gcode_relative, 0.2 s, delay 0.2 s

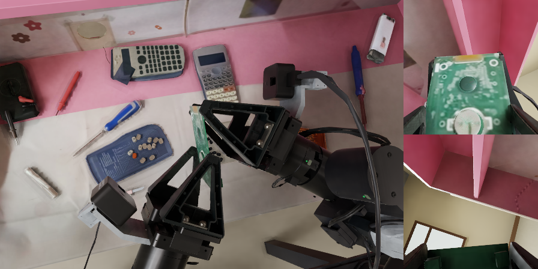R 306 -20 275, 56 80 23, 32 4 -95, 66. L 253 -1 256, 82 -53 24, -36 -14 92, 66. Camera 203 42 582, 24 -16 -96, -21 -97 10

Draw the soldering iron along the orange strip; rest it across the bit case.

T1 G91 G1 X0.0 Y0.0 Z0.0 A0.0 B0.0 C0.0 S89.7
T2 G91 G1 X0.3 Y-0.7 Z1.4 A-0.1 B-0.1 C0.0 S25.0
